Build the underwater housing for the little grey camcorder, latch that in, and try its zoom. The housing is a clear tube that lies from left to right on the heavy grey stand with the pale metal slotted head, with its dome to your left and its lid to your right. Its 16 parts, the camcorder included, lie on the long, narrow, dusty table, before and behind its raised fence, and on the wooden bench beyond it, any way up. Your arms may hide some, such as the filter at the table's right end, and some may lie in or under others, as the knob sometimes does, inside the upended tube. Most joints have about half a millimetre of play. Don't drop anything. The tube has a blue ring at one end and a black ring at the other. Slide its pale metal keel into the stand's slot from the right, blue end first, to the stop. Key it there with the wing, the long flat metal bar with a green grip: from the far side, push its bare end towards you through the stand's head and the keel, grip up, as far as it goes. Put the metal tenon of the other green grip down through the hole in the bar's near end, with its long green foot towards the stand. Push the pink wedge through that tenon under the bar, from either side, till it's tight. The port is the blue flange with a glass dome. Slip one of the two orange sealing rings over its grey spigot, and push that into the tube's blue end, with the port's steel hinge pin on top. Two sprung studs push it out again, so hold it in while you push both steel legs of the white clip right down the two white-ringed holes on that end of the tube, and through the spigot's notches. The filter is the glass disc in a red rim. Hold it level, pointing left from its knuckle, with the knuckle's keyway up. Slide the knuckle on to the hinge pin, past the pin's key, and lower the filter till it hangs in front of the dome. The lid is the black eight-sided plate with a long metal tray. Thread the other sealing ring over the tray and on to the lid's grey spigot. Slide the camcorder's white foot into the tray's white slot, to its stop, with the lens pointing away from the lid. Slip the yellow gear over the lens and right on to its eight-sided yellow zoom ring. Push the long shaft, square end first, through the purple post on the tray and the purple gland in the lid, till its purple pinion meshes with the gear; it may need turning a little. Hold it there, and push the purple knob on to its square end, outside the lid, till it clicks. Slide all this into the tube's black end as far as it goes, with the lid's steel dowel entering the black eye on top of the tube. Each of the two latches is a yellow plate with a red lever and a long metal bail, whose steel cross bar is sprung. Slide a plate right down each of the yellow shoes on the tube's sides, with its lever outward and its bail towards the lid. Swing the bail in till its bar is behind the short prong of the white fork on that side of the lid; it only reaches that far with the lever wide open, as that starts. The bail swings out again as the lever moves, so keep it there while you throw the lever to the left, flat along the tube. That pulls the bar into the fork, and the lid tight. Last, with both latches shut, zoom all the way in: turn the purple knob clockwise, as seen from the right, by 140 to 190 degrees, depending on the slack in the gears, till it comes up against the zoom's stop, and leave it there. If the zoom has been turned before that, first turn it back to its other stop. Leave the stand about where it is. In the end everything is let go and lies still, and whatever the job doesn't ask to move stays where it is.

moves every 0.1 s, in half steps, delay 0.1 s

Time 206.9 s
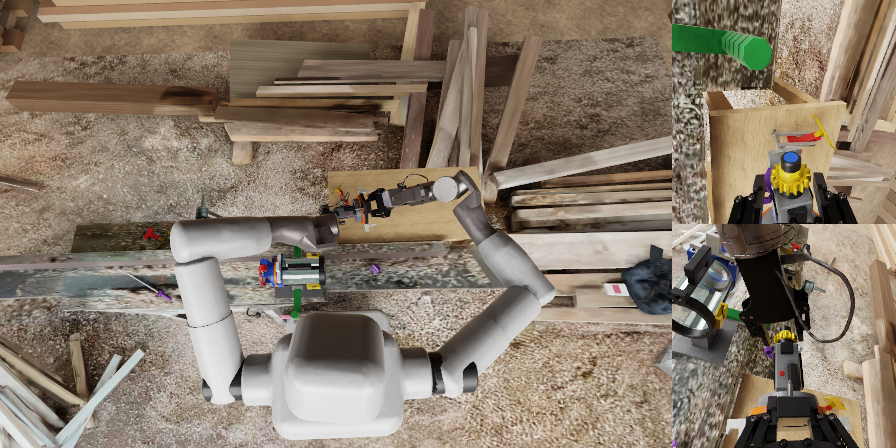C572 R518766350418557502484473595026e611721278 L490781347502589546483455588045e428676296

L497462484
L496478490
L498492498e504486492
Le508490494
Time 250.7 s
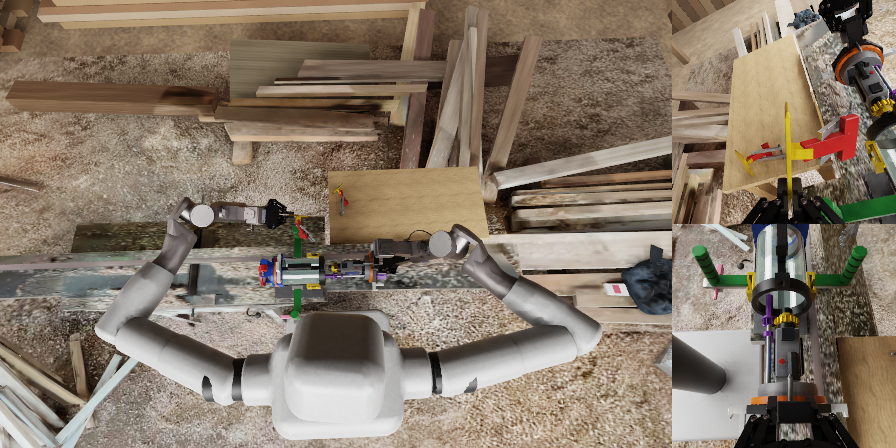C572 R523776308435576500500499600026e624710253 L465762343587548511492536407004e373720261

R450502498
R450502496
R448502495
R448504495
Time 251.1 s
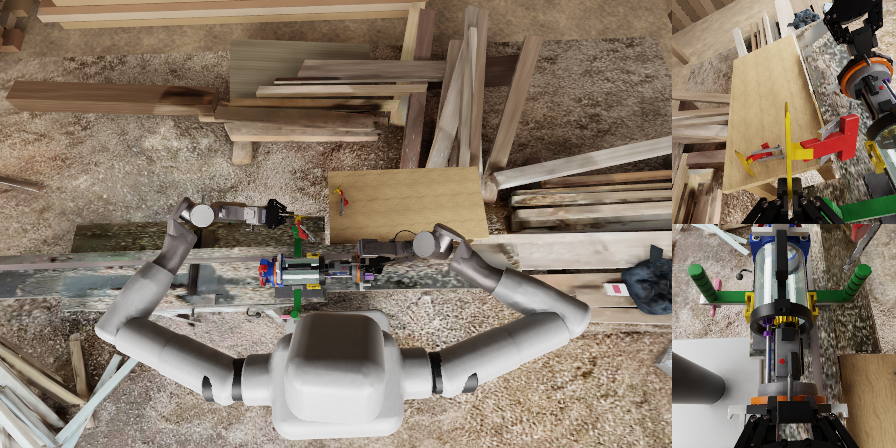C572 R513776308435576500500499600026e621712262 L465762343587548511492536407004e373720261

R450506494e478524541
R450508494e476528539
R448510491
R452508492
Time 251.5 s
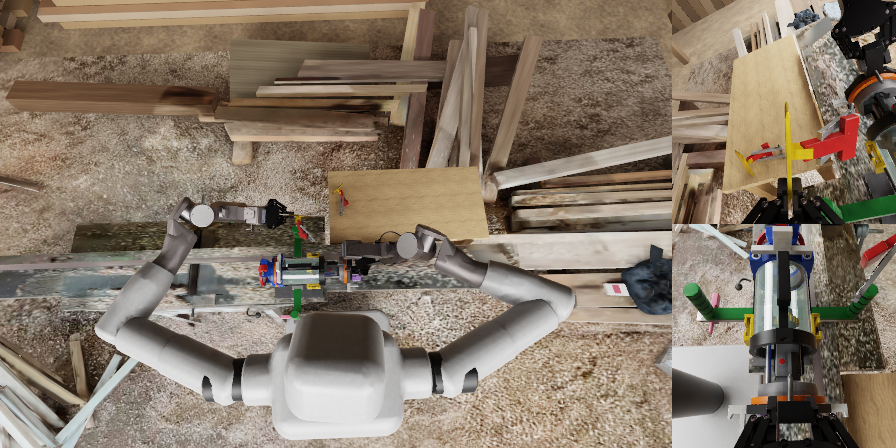C572 R503776307435576500500499600026e617715270 L465762343587548511492536407004e373720261

R458506496
R476504499
R492504500
R500504504
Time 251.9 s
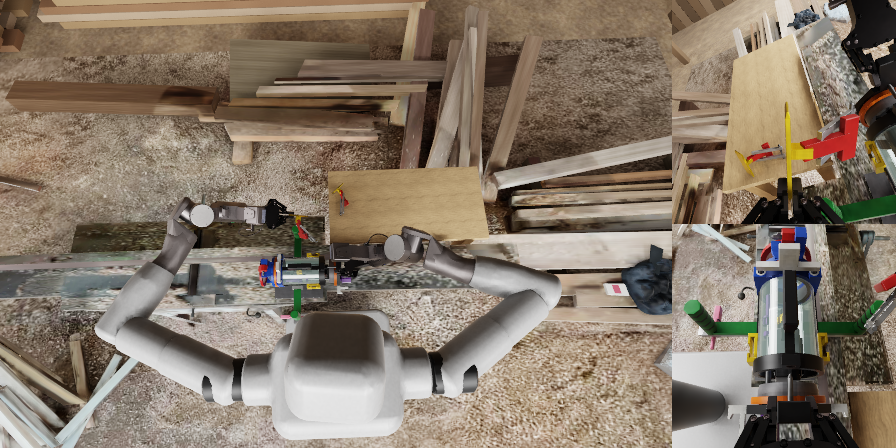C572 R496777306435576500499500600026e613717275 L465762343587548511492536407004e373720261

R500502504
hold
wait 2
R498502502
R494502502
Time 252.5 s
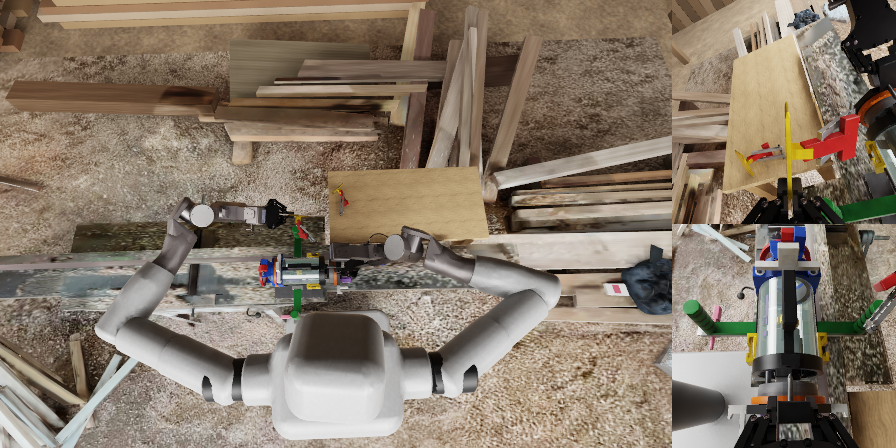C572 R496777306435576500499500600026e613717276 L465762343587548511492536407004e373720261

R492502502
R492502500
R492502500
R490502502
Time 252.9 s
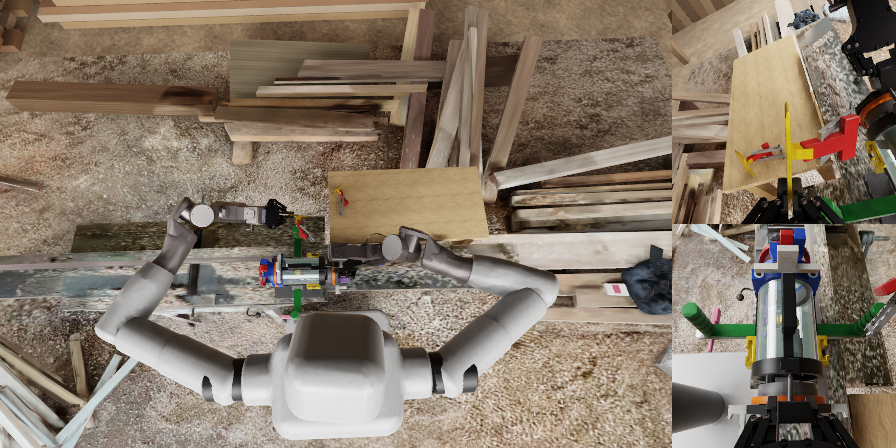C572 R495777306435576500499500600026e612717277 L465762343587548511492536407004e373720261

R492502502
R492500502
R492500500
R490500500
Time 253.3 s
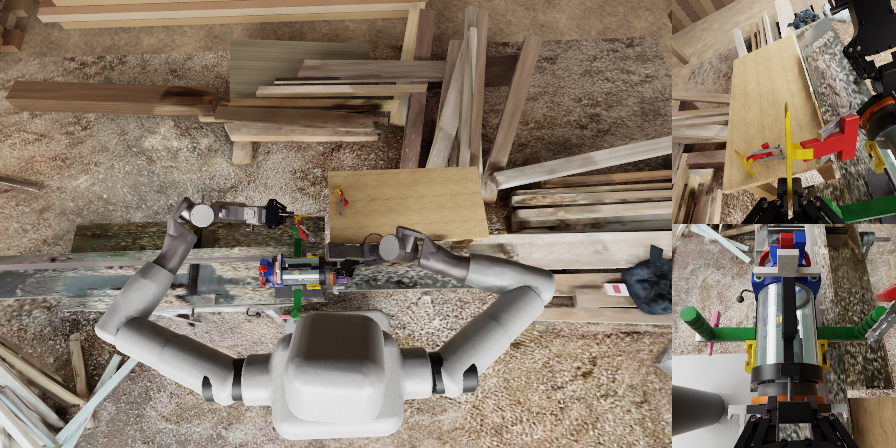C572 R493778306435576500499500600026e611718278 L465762343587548511492536407004e373720261

R490502502
R490502502
R492500502
R492500500
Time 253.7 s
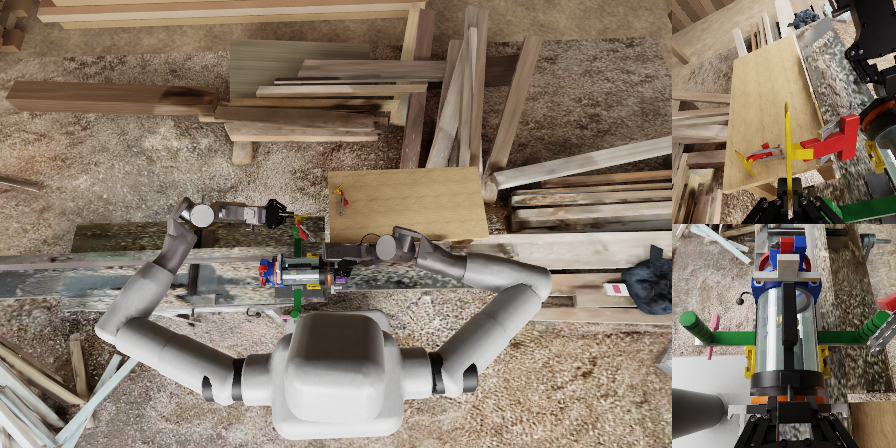C572 R491778306435576500499500600026e609718280 L465762343587548511492536407004e373720261

R494500500
R494502500
R492502502
R494500502
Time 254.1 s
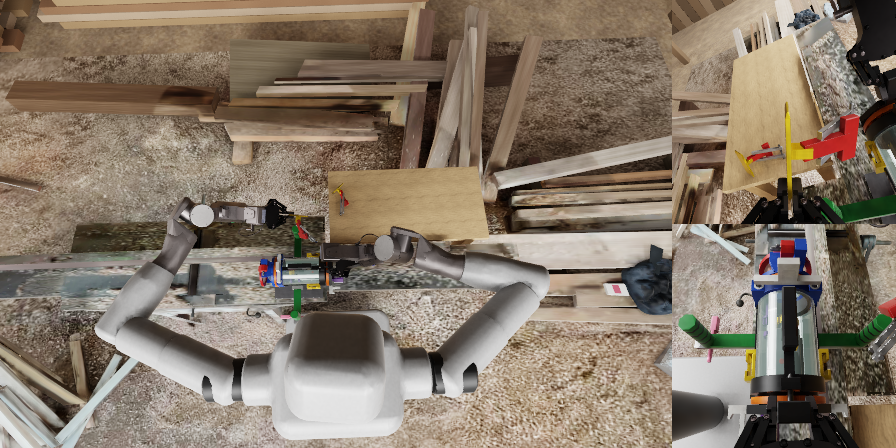C572 R490778306435576500499500600026e609719281 L465762343587548511492536407004e373720261

R494500502
R492500502
R494500500
R494500500
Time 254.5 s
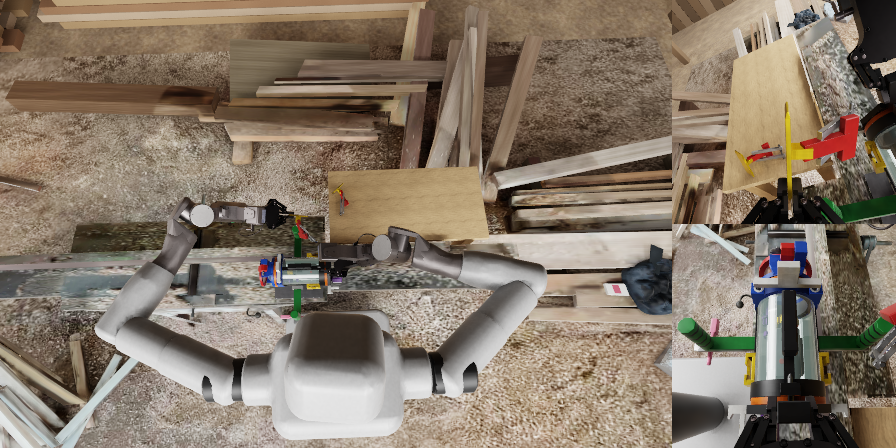C572 R488778306435576500499500600026e608719282 L465762343587548511492536407004e373720261

R494500502
R500500500
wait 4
R498500500500500500514
R498500500500500500514
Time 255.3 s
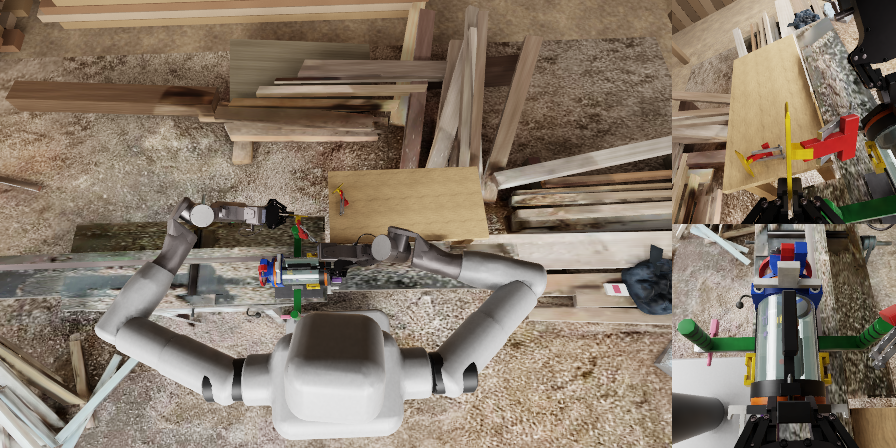C572 R488777306435576500499500600026e607719282 L465762343587548511492536407004e373720261

R500500500500500500511
R502504498
R504504498
R504504498
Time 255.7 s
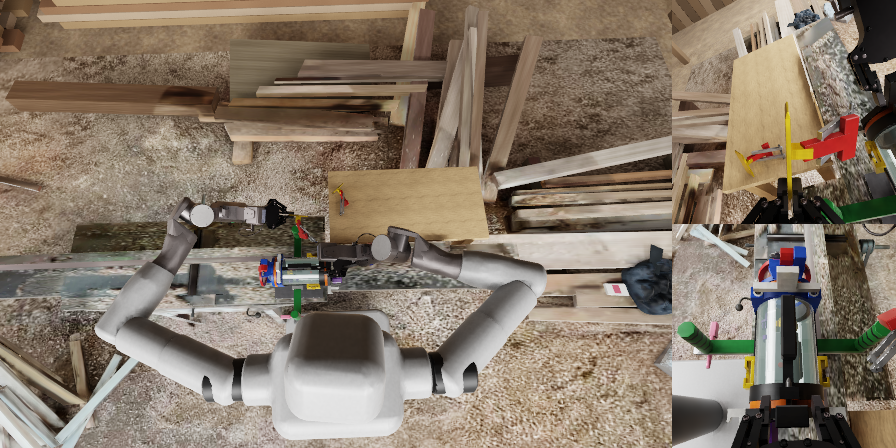C572 R488777307435576500499499600038e607719282 L465762343587548511492536407004e373720261

R504504500
R504506500
R504506500
R504506500
R504506500
R504506500
R504504500
R502502498
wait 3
R516482499
R532464500
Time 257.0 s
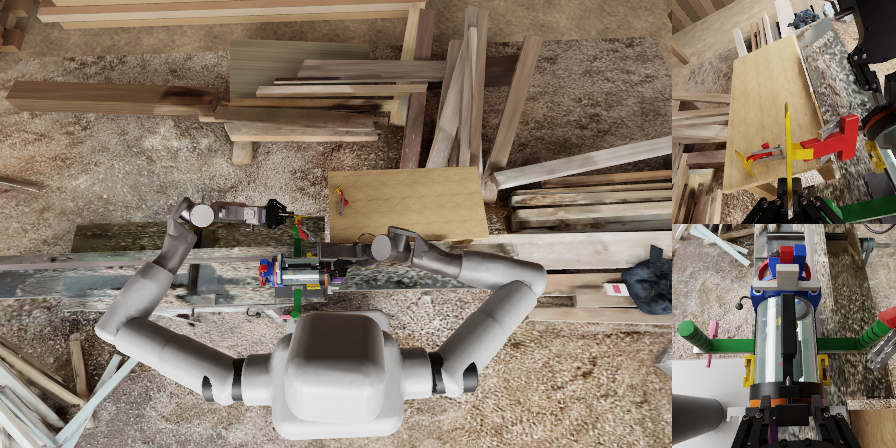C572 R488777306435576500499500600038e608718281 L465762343587548511492536407004e373720261

R538446508
R535440512506502500500
R512434539514502503500
R493432562518500503500
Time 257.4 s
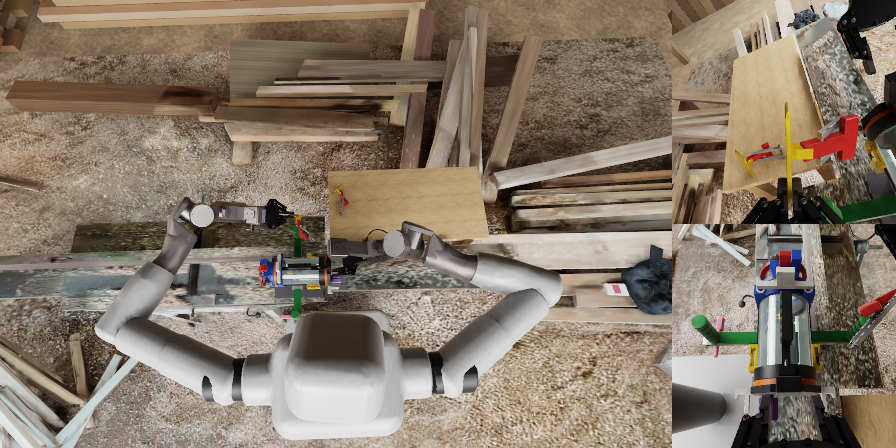C572 R495767308435576501500498600038e612714277 L465762343587548511492536407004e373720261

R476424585528504503484
R465418594536506506484e472500535
R452418584534506504490e460504544
R438426571528508503500
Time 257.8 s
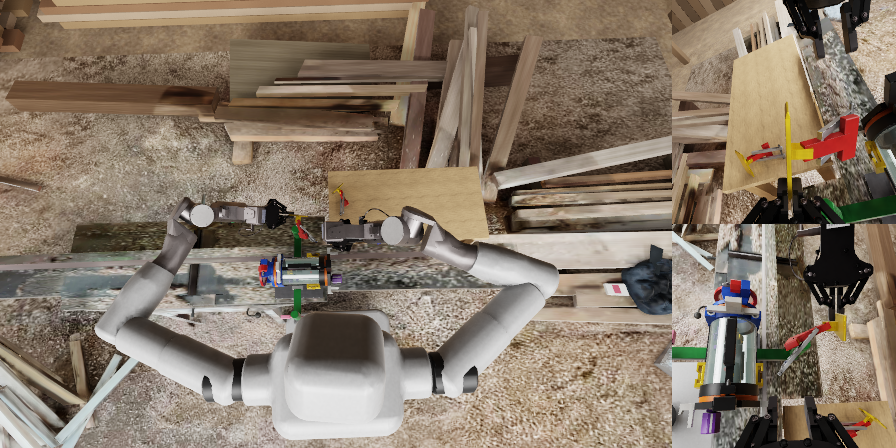C572 R490751325434572519503477597024e608711282 L465762343587548511492536407004e373720261

R444446545522506501500
R459462524516504499500
R480482509508502500500
R492492502
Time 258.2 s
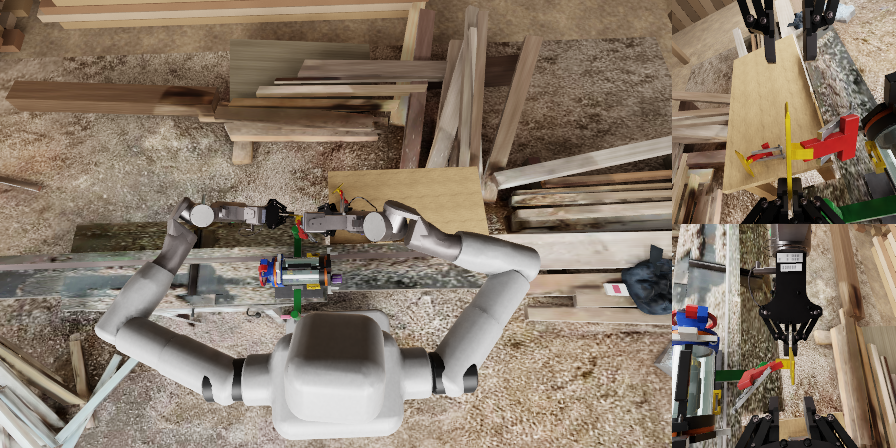C572 R481742333435569532507464593023e600711290 L465762343587548511492536407004e373720261

hold
hold
hold
R486510505
R473520513500500498500
